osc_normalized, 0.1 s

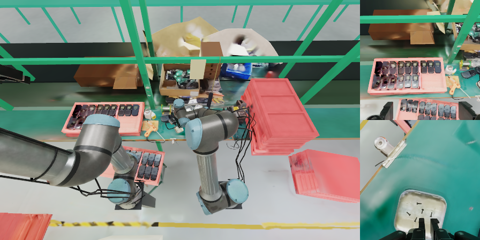R 530 -5 26, 0 0 -100, 78 62 0, 11. L 270 525 785, 49 0 -87, -1 -100 -1, 88. Camera -101 -16 1126, 53 0 -85, -1 -100 -1

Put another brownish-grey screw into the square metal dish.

[-0.011, -0.113, 0.002, 0.000, 0.000, 0.084, 0.74, 0.000, 0.000, 0.000, 0.000, 0.000, 0.000, -1.00]
